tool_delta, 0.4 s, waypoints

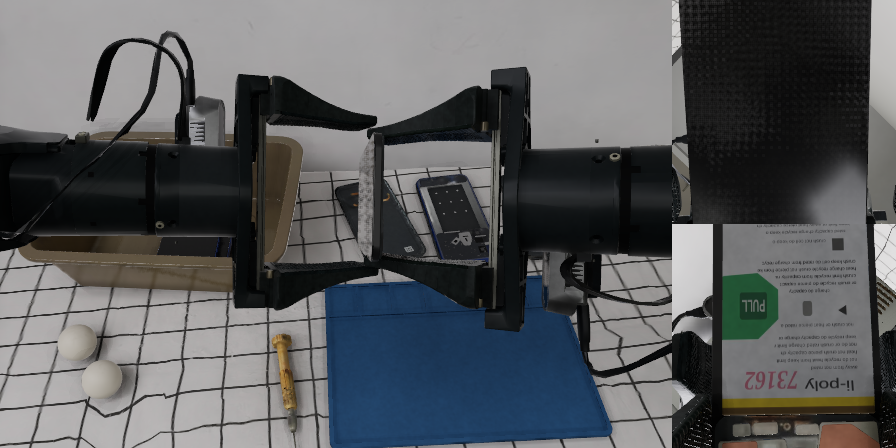R 29 245 254, -91 27 31, -4 69 -72, 69. L 7 261 275, 96 21 16, 3 -70 71, 90. Camera 554, -2 72 69, 100 2 0

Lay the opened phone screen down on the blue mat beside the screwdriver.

R500501500500500500459 L500499493500503500503
